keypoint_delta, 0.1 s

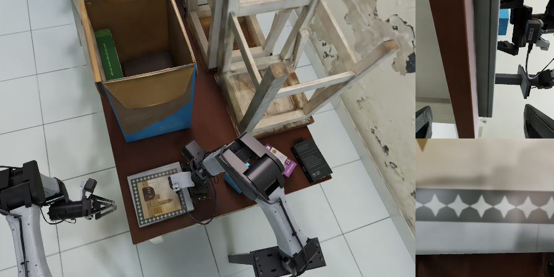R 38 1057 245, -28 95 -11, -32 1 95, 98. L -235 1064 172, 98 9 15, 9 -100 3, 76. Camera 1075, 9 92 38, 100 -10 0

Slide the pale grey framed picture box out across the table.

R467500490495501501504500504 L505501502497498509498498511
